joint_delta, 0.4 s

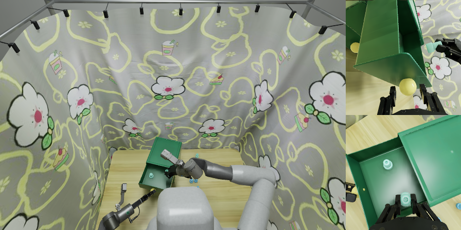R joints 80 37 -85 -118 114 49 -41, 383 55 271, 35 49 -80, 82 -58 0, 18. L joints 46 30 -15 -123 -90 42 -19, 289 143 192, 61 -76 -21, -10 -33 94, 45. Camera -81 47 1257, 68 -3 -73, -3 -100 1

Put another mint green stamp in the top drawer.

R486392477571514472449482 L500500500500500500500501
